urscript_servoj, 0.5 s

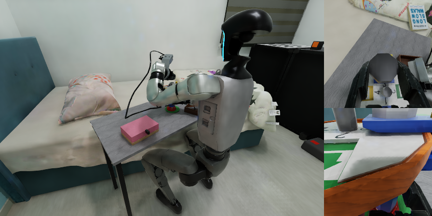R joints -47 -52 80 -4 55 -22 -34, 357 -27 183, 89 45 -5, 45 -89 0, 40. L joints -61 29 -14 -2 -38 62 -36, 355 -25 312, 37 -81 -46, -91 -42 2, 42. Camera -272 501 563, 70 -51 -49, -59 -81 0
servoj([-0.8211, -0.9106, 1.3881, -0.0649, 0.9568, -0.3812, -0.5850]) # right
rq_move(127) # right
servoj([-1.0657, 0.4976, -0.2528, -0.0398, -0.6651, 1.0808, -0.6270]) # left
rq_move(119) # left

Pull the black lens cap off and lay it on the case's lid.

servoj([-0.8210, -0.9109, 1.3874, -0.0640, 0.9568, -0.3812, -0.5850]) # right
rq_move(255) # right
servoj([-0.9077, 0.5522, -0.1409, -0.1006, -0.7036, 0.9833, -0.6792]) # left
rq_move(255) # left
